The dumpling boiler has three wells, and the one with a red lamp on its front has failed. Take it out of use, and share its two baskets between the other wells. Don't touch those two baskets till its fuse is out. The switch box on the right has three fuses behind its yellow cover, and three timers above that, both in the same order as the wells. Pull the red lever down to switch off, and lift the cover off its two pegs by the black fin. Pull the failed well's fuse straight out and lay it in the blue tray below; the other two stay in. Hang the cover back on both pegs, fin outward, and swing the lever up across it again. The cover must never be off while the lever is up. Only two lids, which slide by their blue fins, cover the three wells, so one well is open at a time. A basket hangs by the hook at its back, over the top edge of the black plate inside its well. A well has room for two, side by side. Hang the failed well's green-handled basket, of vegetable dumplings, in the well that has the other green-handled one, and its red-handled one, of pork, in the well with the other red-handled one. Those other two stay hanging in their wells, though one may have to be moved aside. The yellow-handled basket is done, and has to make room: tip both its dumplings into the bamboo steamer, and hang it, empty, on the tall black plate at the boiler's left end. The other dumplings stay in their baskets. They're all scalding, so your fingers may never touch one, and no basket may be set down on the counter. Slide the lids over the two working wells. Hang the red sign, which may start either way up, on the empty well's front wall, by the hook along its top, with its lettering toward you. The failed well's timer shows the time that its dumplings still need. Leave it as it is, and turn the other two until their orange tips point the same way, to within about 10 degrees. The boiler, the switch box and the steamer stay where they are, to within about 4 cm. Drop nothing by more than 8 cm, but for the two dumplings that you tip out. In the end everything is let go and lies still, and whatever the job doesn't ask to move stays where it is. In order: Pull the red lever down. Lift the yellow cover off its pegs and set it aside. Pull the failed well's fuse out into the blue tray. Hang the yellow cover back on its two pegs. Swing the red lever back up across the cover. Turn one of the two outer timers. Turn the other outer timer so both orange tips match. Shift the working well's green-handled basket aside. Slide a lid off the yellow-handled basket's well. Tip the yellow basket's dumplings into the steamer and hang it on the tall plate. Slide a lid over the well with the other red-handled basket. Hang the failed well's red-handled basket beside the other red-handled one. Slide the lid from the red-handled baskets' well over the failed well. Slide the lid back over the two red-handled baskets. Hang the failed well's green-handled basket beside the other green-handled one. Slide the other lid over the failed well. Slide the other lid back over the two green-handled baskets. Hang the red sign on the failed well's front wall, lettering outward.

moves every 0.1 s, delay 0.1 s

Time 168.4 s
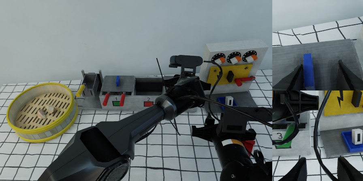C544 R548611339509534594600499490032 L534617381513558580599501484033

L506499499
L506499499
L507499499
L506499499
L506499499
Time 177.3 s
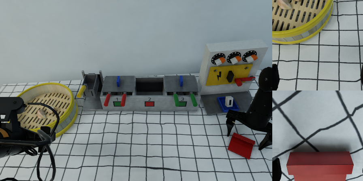C544 R575640333491599486585500447078 L431605320500580560600501499084

R500486502505498499480 L537500512519534519500
R500472503510496499490 L542496515523538520500
R490467501518484494490 L547495516524539518500
R480468499523473489490 L551496517524540516500
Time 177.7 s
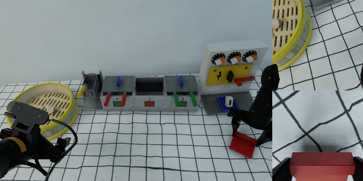C544 R575635333493599492586502449062 L442607323509569572592523467084

R472474497526465487490 L556498516522542512500
R470477498528462488490 L560499515521544509500
R469479500528461490490 L566500513517546503500
R468479502529460491490 L566501512515547500500
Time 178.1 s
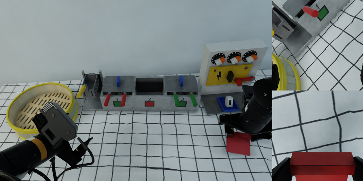C544 R566628331503598519599499485062 L459608328535555576563547438084

R465479503529460493490 L564499512512547494500
R462478503529459494490 L562497510511547491500
R458478504529459496490 L553497506509543490500
R456477504529459497490 L545498503507539490500
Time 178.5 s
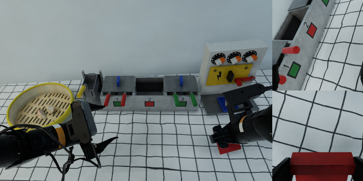C544 R555623330495588548595490528062 L478609333571544555528554421084

R452476504528458499490 L532498501505529492500
R449475503528457500490 L523498499504522493500
R445475503527456502490 L513498498502513496500
R442474503526456503490 L507497498501507497500
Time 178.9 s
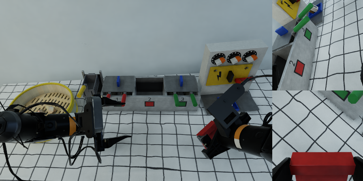C544 R540617330470571564573474563062 L488610335588535532507557418084

R439476502523455505490 L503497498500503498500
R440480503521456506490 L502498498
R440480506519456509490 L502498498
R440480508519455510490 L503498498
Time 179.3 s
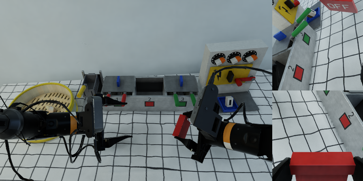C544 R520612330435553554536459584062 L489609334589534530505558418084

R448483508517459510490 L502499499
R456486508515463510490
R470490506511473508490
R479492505508480506490
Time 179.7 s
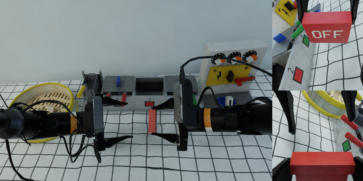C544 R503608331411538525502447585062 L489609334590533529505557418084

R490493505505490504490
R496494505503496503490
R500495505502499502490
R500495505
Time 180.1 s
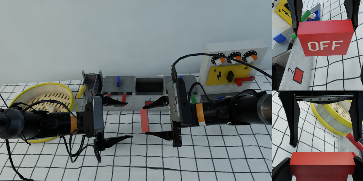C544 R499608331407535515492444583062 L489609334590533529505557418084

R501495506
R501494506
R501496505
R500497502
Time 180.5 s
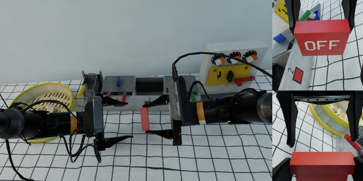C544 R499607332407534515493443582062 L489609334590533529505557418084

hold
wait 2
L513503504499500499500
L527506507
L532508509499500498500
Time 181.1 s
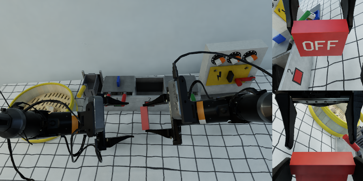C544 R499607332407533515493443582062 L491609335590532528505557418084

L529510511
L517507509
L508504506
L502502503
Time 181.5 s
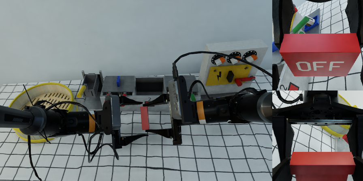C544 R499607333407533515493443582062 L500612337591531527506555417084

L500502502
L500502502
L500502502
L500502502
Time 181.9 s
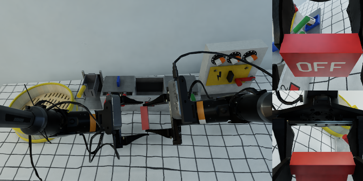C544 R499607333407533515493443582062 L500612337591531527506556417084

hold
hold
hold
hold
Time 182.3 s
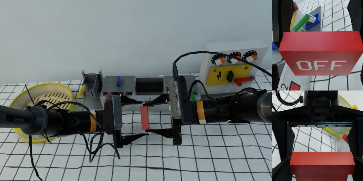C544 R499607333407533515493443582062 L500612338591531528506556418084

L501500500500500500467
L500500500500500500467
L500500500500500500481
L500500500500500500490
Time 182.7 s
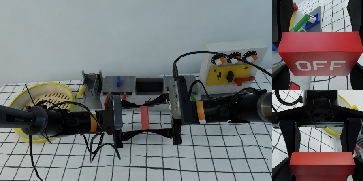C544 R499607333407533515493443582062 L500612337591532528506556418062

L500500500500500500490
L500500500500500500490
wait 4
R500500500500500500525
R500500500500500500525
R500500500500500500516
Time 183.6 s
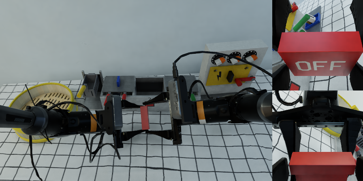C544 R499607333407533515493443582077 L500612338591532528506556418062

hold
hold
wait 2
R521494493
R541487487500500499500
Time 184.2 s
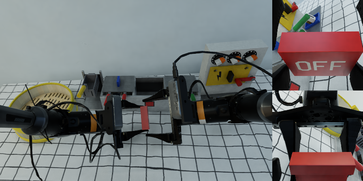C544 R500606333407533516493443582085 L500612338591532528506556417062

R542490465498501496500 L502492509491486504490
R531497445496501492500 L505485518482473509490
R521504433496501491500 L505486524474463508490
R518507431497502490500 L503490526472458505490
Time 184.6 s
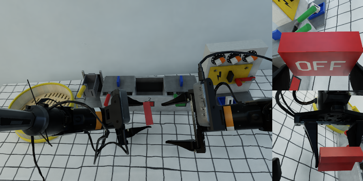C544 R512601322408536517493443582085 L502611341583541538516548413062

R516508438500502491500 L501497527473455500490
R514508445502501492500 L501501526474454498490
R511508460502501494500 L500504524476453496490
R508508471501501495500 L500508524478452494490
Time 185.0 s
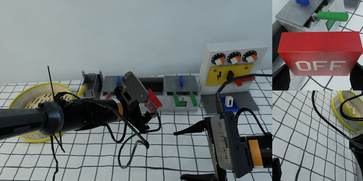C544 R517601301411542519489442581085 L504610349557558558557523421062

R505507485500501497500 L499516522481451493490
R504507493 L499520521483450493490
R503507497 L498521519488455494490
R502506498 L497521516491459496490
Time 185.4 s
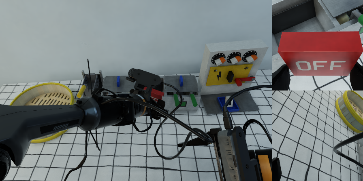C544 R518602296412543519489441580085 L505616357527569567591504459062

R502506498 L496517512494468496490
R502505499 L496511509496477498490
R502504499 L496504505499487499490
R501503499 L497499503500493500490
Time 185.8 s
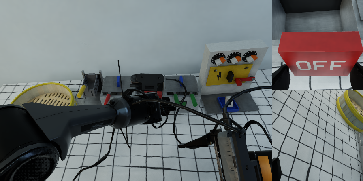C544 R518602296412544520489442580085 L505622360507573568600499491062

R501502499 L498497502501497500490
L498496502
L498497502
L498497502
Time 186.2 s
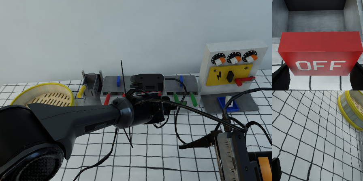C544 R518603296413545520488442580085 L505623360505574568600498494062

L498497502
L498497502
L499497501
L500498501
